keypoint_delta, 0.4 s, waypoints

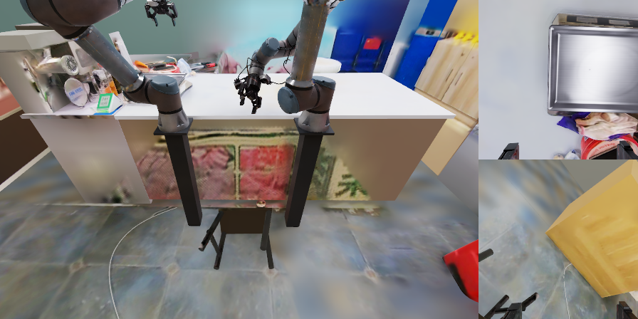R 35 442 973, -23 62 -75, -65 -67 -36, 87. L -393 123 1342, 0 90 44, -100 0 1, 88. Camera 534, -1 61 79, 100 1 0

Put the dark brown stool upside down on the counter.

R445571435577514558618534478
